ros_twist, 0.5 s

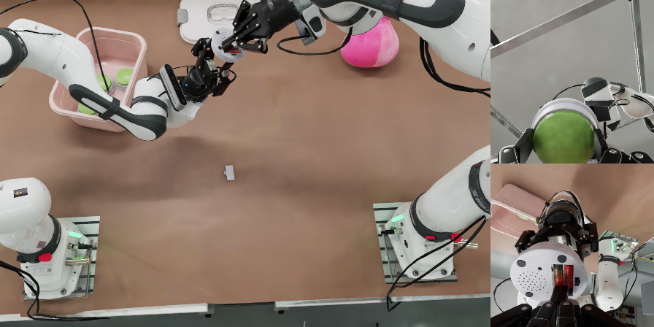R 326 -8 461, -11 80 -59, -96 -24 -14, 0. L 343 5 419, 1 -49 87, -90 -38 -20, 66. Camera -272 -23 1195, 39 -1 -92, -5 -100 -1

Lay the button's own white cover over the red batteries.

right_twist: {linear: {x: -0.012, y: -0.090, z: -0.021}, angular: {x: 0.08, y: 0.08, z: 0.22}}
right_gripper: {position: 0.055}
left_twist: {linear: {x: 0.017, y: 0.050, z: 0.051}, angular: {x: 0.08, y: -0.31, z: 0.51}}
left_gripper: {position: 0.027}
